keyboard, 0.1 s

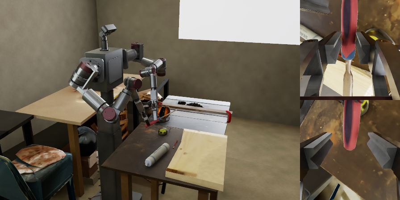R -19 786 1713, 34 91 25, 23 18 -96, 55. L 41 771 1730, 6 87 -49, 19 47 86, 23. Camera 901, 0 34 94, 100 0 0

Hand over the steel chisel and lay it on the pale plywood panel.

R> d1 f5 x1 L> x23
